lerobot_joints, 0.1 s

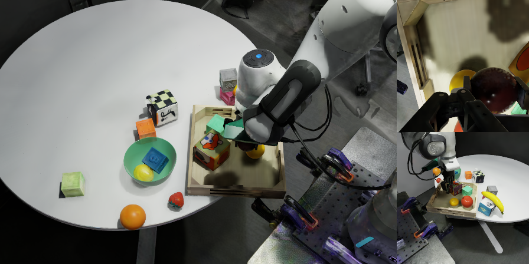R joints 0 11 2 -153 0 162 63, 406 18 105, -4 1 -100, 87 50 -3, 53. Camera 85 590 1110, 37 -42 -83, -75 -66 0
{"j1.pos": 0.5, "j2.pos": 10.9, "j3.pos": 1.8, "j4.pos": -152.7, "j5.pos": 0.5, "j6.pos": 162.3, "j7.pos": 62.6, "grip.pos": 60}

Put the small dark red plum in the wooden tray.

{"j1.pos": 2.6, "j2.pos": 11.0, "j3.pos": 1.1, "j4.pos": -159.9, "j5.pos": -1.7, "j6.pos": 171.4, "j7.pos": 63.9, "grip.pos": 16}
